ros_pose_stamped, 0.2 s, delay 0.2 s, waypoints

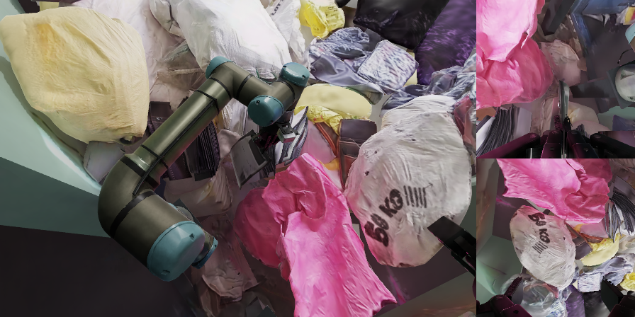R 374 -203 837, 48 0 -88, 1 100 1, 88. L 412 215 401, -34 -10 -93, -88 37 29, 3. Camera 123 22 1247, 22 25 -94, 75 -66 0
right_pose: {position: {x: 0.3737, y: -0.2033, z: 0.8368}, orientation: {x: 0.005, y: 0.969, z: 0.002, w: 0.248}}
right_gripper: {position: 0.0875}
left_pose: {position: {x: 0.4120, y: 0.2150, z: 0.4011}, orientation: {x: 0.559, y: -0.809, z: -0.058, w: 0.173}}
left_gripper: {position: 0.0032}

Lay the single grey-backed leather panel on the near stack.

left_pose: {position: {x: 0.3863, y: 0.2914, z: 0.5711}, orientation: {x: 0.573, y: -0.802, z: -0.044, w: 0.165}}
left_gripper: {position: 0.0000}
